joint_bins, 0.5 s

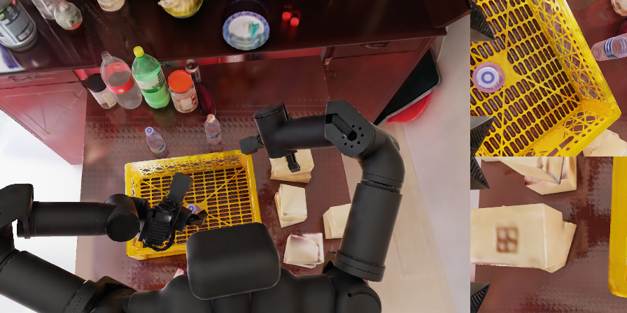R joints 64 -159 -41 -102 -52 56 39, 455 -239 168, 3 -33 -94, 100 8 0, 103. L joints 66 121 42 -148 120 13 54, 298 115 201, 37 -21 -90, -50 -86 0, 88. Camera 17 -20 1313, 37 -2 -93, -9 -100 -2

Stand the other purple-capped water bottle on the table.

128 128 128 128 128 128 128 254 137 130 125 133 118 123 125 173
